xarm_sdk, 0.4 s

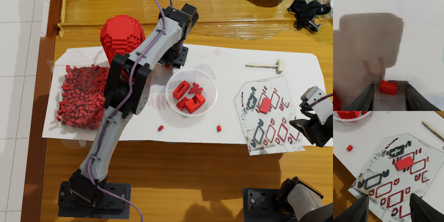R 210 -287 174, 44 47 -77, 72 -70 -1, 42. L 441 73 16, -1 13 -99, -21 -97 -13, 32. Camera -47 50 933, 33 2 -94, 4 -100 -1
right.set_servo_cartesian([210.2, -287.5, 174.2, -179.4, -39.9, 45.6])
right.set_gripper_position(394)
left.set_servo_cartesian([441.2, 72.6, 15.5, -172.6, 2.0, -12.2])
left.set_gripper_position(301)

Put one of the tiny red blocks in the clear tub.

right.set_servo_cartesian([210.0, -287.5, 174.1, -179.4, -39.8, 45.6])
left.set_servo_cartesian([443.5, 74.5, 27.6, -172.3, 1.2, -11.6])
left.set_gripper_position(0)
